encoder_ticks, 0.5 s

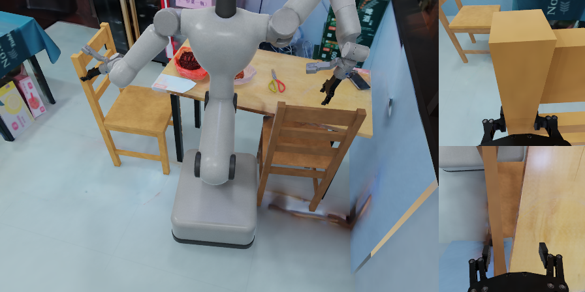R joints 130 37 87 -126 -12 -23 -66, -22 -456 208, 16 18 -97, 99 -1 17, 70. L joints 17 44 -9 -68 -75 -11 52, 210 779 29, 7 89 -46, 100 -8 0, 35. Camera -1170 -72 1073, 67 4 -74, 10 -99 3
3522,2470,3038,611,1907,1785,1301,70,2244,2546,1949,1278,1194,1926,2645,35

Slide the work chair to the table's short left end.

3522,2470,3038,611,1907,1785,1301,71,2196,2551,1976,1299,1206,1936,2620,0
